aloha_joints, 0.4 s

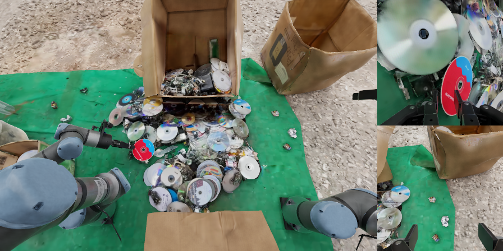R joints -73 -54 -112 -76 82 15, 376 -536 436, 49 1 -87, 0 -100 -1, 88. L joints -50 -82 -148 -75 57 65, 296 357 56, -1 -72 -69, -26 -67 70, 28. Camera 63 31 895, 40 2 -92, 2 -100 -2
[-0.874, -1.423, -2.577, -1.305, 0.990, 1.134, 0.31, -1.271, -0.935, -1.952, -1.331, 1.436, 0.260, 1.00]

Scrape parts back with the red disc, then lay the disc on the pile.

[-0.885, -1.433, -2.589, -1.279, 0.983, 1.123, 0.32, -1.271, -0.935, -1.952, -1.331, 1.436, 0.260, 1.00]
